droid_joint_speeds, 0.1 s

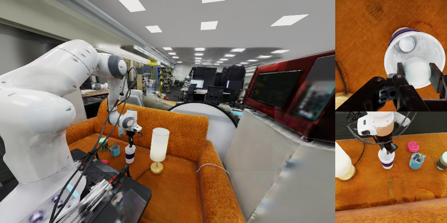R joints 13 51 2 -123 11 169 41, 473 111 189, -9 2 -100, 64 77 -5, 37. Camera -65 -427 817, 87 33 -35, 39 -92 10

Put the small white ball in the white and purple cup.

[-0.01, 0.29, 0.03, 0.17, 0.01, 0.14, -0.01, 0.58]
